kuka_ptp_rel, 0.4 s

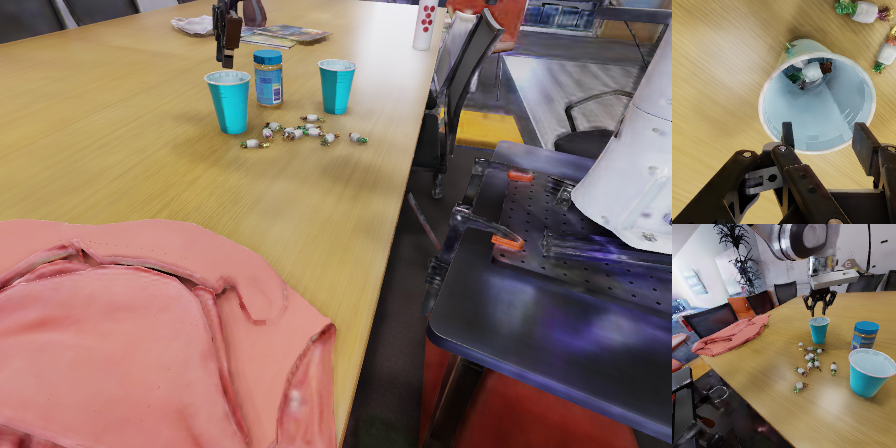R joints -7 47 -3 -79 14 130 -70, 749 -88 155, 10 13 -99, -78 62 0, 48. Camera 189 584 378, 31 -74 -60, -90 -43 5

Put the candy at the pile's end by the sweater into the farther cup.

PTP_REL {A1 0.01, A2 0.09, A3 -0.06, A4 0.11, A5 0.03, A6 -0.02, A7 -0.06}
GRIP(47.2)
